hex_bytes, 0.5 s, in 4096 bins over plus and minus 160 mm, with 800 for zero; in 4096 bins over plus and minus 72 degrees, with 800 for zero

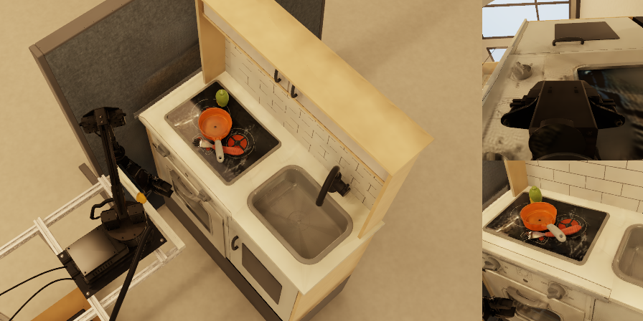R -207 1534 691, 85 3 -53, 0 100 5, 37. Camera 1390, 0 89 46, 100 0 0

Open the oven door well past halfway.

69783791A80D6437E1588
